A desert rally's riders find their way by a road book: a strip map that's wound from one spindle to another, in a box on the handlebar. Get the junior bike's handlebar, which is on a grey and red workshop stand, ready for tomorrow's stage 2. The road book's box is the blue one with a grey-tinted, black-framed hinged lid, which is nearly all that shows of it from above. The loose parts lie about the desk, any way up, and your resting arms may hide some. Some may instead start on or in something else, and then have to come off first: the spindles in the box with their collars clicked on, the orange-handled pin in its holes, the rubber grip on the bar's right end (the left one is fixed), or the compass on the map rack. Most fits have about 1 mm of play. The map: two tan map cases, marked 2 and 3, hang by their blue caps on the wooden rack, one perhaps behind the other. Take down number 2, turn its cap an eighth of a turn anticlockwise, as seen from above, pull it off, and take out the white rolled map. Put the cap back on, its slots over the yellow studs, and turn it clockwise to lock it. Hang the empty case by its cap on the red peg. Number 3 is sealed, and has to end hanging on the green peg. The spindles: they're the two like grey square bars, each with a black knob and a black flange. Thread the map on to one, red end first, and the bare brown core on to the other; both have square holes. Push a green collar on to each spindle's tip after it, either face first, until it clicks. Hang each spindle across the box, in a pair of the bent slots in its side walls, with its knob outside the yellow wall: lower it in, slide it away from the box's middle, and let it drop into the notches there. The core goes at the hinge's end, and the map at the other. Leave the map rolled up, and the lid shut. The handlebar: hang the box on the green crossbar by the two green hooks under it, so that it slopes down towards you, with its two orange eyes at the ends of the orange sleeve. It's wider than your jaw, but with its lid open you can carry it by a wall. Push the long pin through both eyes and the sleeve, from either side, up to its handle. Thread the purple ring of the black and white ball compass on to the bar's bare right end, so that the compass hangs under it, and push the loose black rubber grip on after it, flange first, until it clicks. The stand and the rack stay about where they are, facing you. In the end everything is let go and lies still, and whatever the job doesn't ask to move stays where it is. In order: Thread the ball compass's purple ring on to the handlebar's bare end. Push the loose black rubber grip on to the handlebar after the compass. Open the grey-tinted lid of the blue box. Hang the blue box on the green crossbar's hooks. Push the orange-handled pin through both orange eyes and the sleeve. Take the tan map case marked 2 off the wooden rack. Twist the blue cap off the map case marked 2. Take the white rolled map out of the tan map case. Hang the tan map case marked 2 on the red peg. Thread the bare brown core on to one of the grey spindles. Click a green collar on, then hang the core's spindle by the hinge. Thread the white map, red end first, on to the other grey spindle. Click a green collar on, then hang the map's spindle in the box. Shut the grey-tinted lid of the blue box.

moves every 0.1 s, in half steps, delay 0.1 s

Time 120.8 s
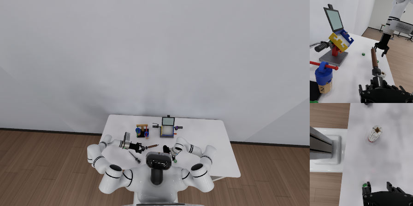C551 R537803330495600503497497600047e591725311 L472789343587548497509478403026e397713307

R532524480498510496500 L500492498512504497490
R532524476495508494500 L498494498510504497490
R524518483496508496500 L496496498508504497490
R521514488498506496500 L498496500508502497490
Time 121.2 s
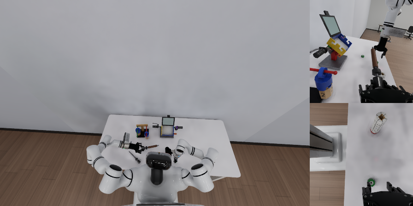C551 R543807327498600502502498600047e594726307 L471788343588547498505485401026e396713306

R519512490498506496500 L500498498506502497490
R515510490 L500498498504502500490
R513510491498504498500 L500498500504502500490
R507506493 L500492500512504497490
